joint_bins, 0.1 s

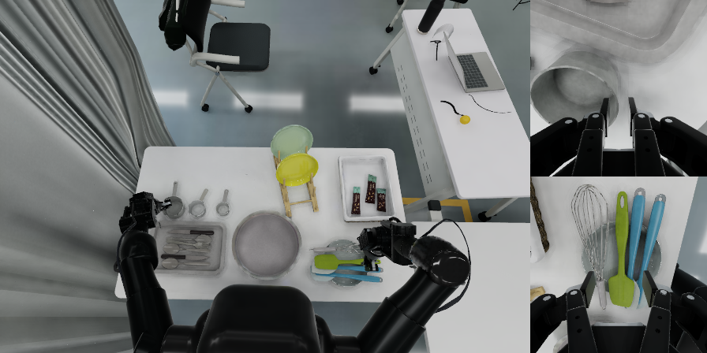R joints 107 -39 -67 94 -126 4 27, 289 -341 158, 0 0 -100, -100 -4 0, 60. L joints -64 23 54 -17 21 -40 -15, 466 442 55, 26 4 -96, -34 94 -6, 22. Camera 75 -9 1268, 41 2 -91, 4 -100 -1

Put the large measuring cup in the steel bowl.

128 128 128 128 128 128 128 175 127 129 128 125 128 130 128 0
